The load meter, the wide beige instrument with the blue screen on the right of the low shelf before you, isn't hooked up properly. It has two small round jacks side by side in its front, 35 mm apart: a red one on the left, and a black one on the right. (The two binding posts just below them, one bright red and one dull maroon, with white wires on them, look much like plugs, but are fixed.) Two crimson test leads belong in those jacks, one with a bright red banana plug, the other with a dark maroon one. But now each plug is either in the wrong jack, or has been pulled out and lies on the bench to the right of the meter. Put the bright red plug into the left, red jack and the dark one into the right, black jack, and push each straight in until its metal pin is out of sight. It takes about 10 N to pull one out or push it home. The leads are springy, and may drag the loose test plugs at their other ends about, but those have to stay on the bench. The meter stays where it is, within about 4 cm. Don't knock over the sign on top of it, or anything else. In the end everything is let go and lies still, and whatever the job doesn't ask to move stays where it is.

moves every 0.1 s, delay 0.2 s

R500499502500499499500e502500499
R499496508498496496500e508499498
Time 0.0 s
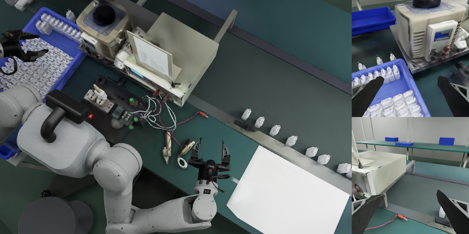C575 R533769301516525596599498484082e450783225 L361773402564560548560500420083e317773302

R497492516497493492500e517497495
R495488524495489488500e525494494
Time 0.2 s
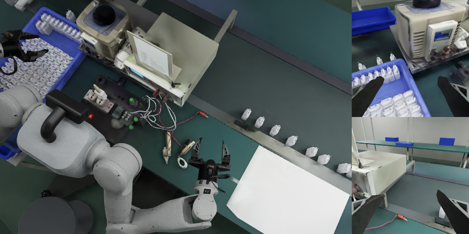C575 R533768301516525596599497485082e451783224 L361773402564560548560500420083e317773302

R492487530494485484500e534491492
R488485536493482480500e541488493
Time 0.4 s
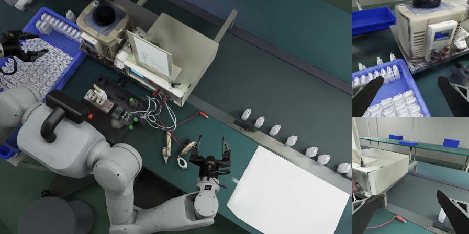C575 R533767305512527596599490490082e455782223 L361773402564560548560500420083e317773302

R483486539491480478500e545484494
R477486541491477476500e551479495
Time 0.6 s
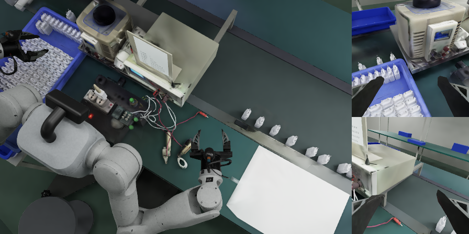C575 R531764311505530595597477502082e463780222 L361773402564560548560500420083e317773302

R472489541490474474500e553473498
R469494539489473473500e555468501
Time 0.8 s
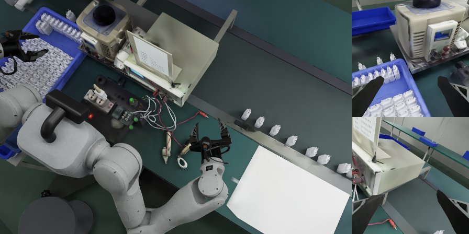C575 R527761319496536593591462519082e472776220 L361773402564560548560500420083e317773302

R465499536489471472500e554463505
R462505531488470472500e551458509
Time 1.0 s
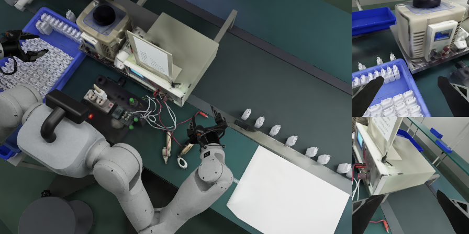C575 R522759327487545589576448538082e483770220 L361773402564560548560500420083e317773302

R462510524487470472500e549454513
R463515517487469472500e544451517
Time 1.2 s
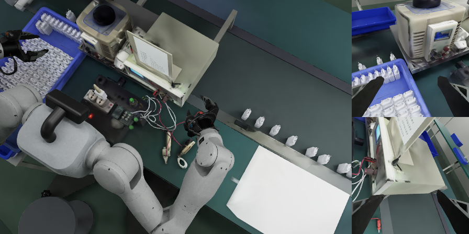C575 R515759334479555581554438556082e494762222 L361773402564560548560500420083e317773302

R466519511486469473500e539448520
R470522504486470475500e533447523
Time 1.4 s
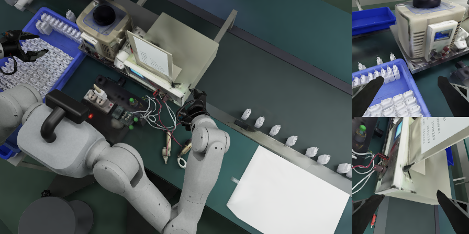C575 R507761339475567570527435571082e504752224 L361773402564560548560500420083e317773302

R475524497486471476500e526448524
R481525492485473478500e520449526
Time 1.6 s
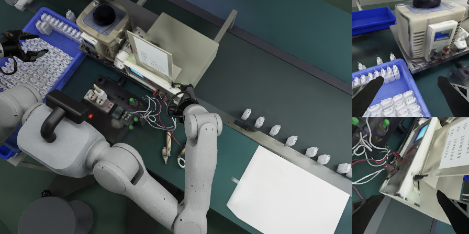C575 R501765341475578558498440580082e511742229 L361773402564560548560500420083e317773302

R486524489485475480500e515452527
R491521487486477482500e510457526
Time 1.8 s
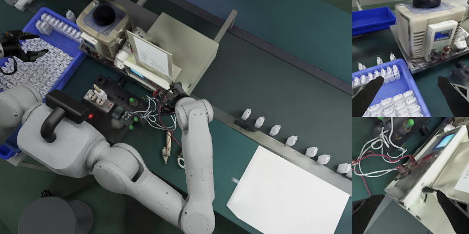C575 R496770340479587545472451582082e516731234 L361773402564560548560500420083e317773302

R496517485488480484500e505461522
R499514486489483487500e502467519
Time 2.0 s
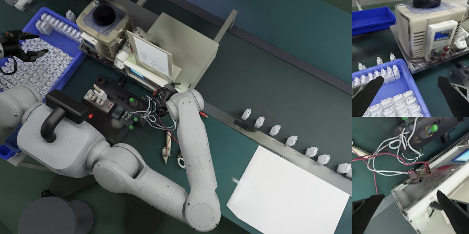C575 R494775338485593532451465580082e519722239 L361773402564560548560500420083e317773302

R501511488491487490500e501474517
R502509491493491493500e500481513
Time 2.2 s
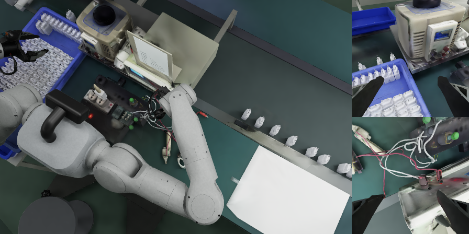C575 R493778335491597523437477575082e520714244 L361773402564560548560500420083e317773302

R501505494496494496500e500489508
R500502497498497498500e500495504
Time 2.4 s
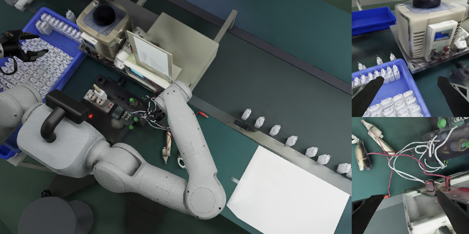C575 R493780332496599516430486570082e520710247 L361773402564560548560500420083e317773302

hold
hold
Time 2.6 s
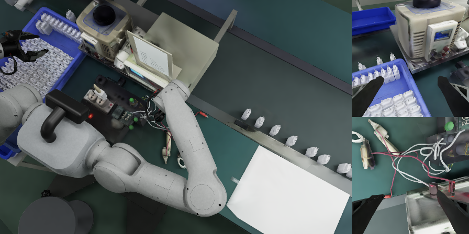C575 R494781331498599514428489568082e520708248 L361773402564560548560500420083e317773302

hold
hold
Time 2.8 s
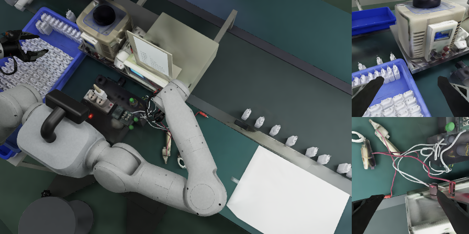C575 R494781331498599514427489568082e520707248 L361773402564560548560500420083e317773302

R499502505e501494507
R494509520501498497500e502483526
R485517539503494496500e502476550
R468525548504489498500e501479566
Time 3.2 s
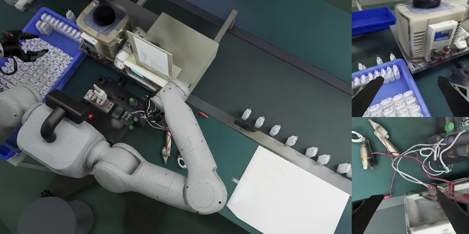C575 R493782334499599514427490567082e520705251 L361773402564560548560500420083e317773302

R458527545504487501500e499489566
R463521530503490503500e498498548
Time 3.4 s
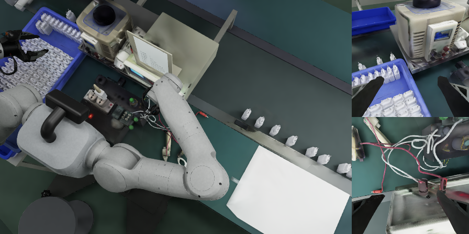C575 R489785343501598517423490563082e521701262 L361773402564560548560500420083e317773302

R483510513501496502500e499501521
R497502503
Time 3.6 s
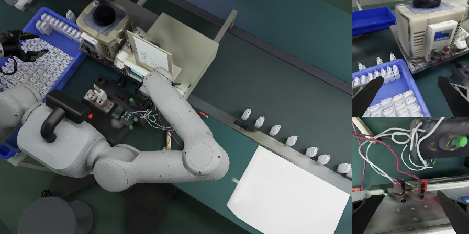C575 R480790351498598520418487555082e520698273 L361773402564560548560500420083e317773302

hold
hold
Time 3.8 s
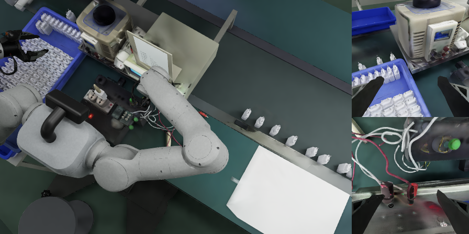C575 R477792353497598521417486553082e520699277 L361773402564560548560500420083e317773302

hold
R501501502500500500460
R501502503500500500460
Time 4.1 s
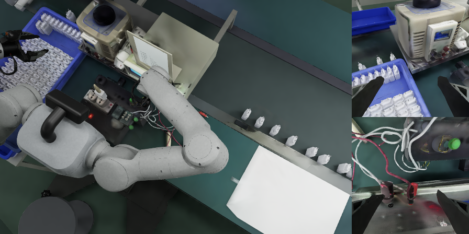C575 R477792353497598521417486553082e520699277 L361773402564560548560500420083e317773302

R501503503500500500460
R501503503500500500474
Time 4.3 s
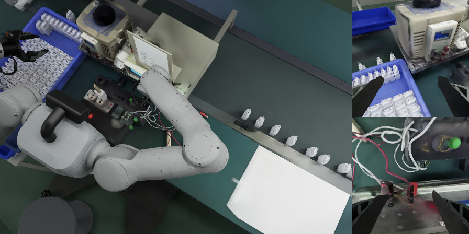C575 R478792353497598521417486554059e520699277 L361773402564560548560500420083e317773302

R501503503500501500486
R501504503
